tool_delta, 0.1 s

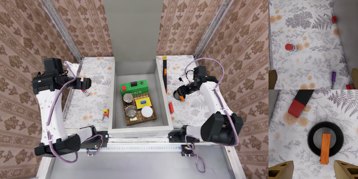R 317 706 391, -16 94 31, 91 2 41, 50. L -326 542 368, 7 82 57, 99 0 -13, 92. Camera 845, -3 87 50, 100 3 0

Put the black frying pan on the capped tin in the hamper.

R489513524497502503496 L500500500500500500501
